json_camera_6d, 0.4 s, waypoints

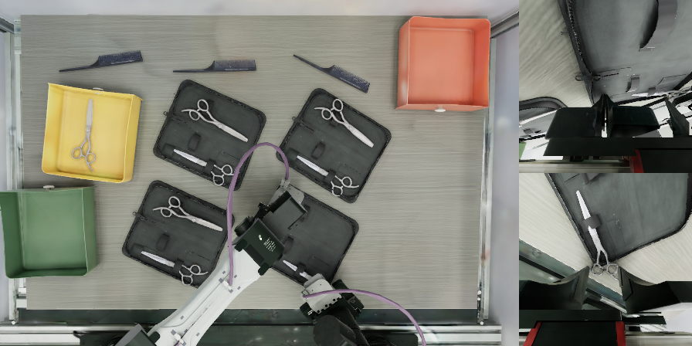R 164 287 827, -22 -42 88, 78 -62 -9, 56. L 13 159 834, 16 7 98, 86 47 -18, 0. Camera 844, 2 3 -100
{"right": {"position": [0.164, 0.287, 0.827], "rotation": [-0.581, -0.668, -0.464, 0.783, -0.615, -0.094], "gripper": 0.056}, "left": {"position": [0.013, 0.159, 0.834], "rotation": [0.479, -0.878, -0.013, 0.863, 0.473, -0.178], "gripper": 0.000}}

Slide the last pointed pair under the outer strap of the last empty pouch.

{"right": {"position": [0.167, 0.290, 0.832], "rotation": [-0.577, -0.673, -0.463, 0.790, -0.603, -0.109], "gripper": 0.050}, "left": {"position": [0.013, 0.160, 0.845], "rotation": [0.477, -0.879, -0.002, 0.866, 0.470, -0.173], "gripper": 0.000}}
